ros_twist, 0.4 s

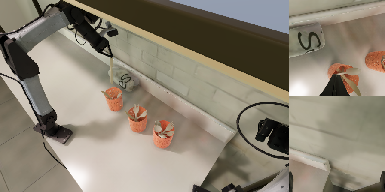R 189 -446 311, 83 0 -56, -2 -100 -3, 98. L 354 234 290, 27 -47 -84, -58 -78 26, 1. Camera -171 -170 713, 61 26 -75, 39 -92 0

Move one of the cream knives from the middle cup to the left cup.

right_twist: {linear: {x: 0.000, y: 0.000, z: 0.000}, angular: {x: 0.00, y: 0.00, z: 0.00}}
right_gripper: {position: 0.098}
left_twist: {linear: {x: -0.001, y: -0.002, z: 0.000}, angular: {x: 0.00, y: -0.01, z: 0.00}}
left_gripper: {position: 0.000}
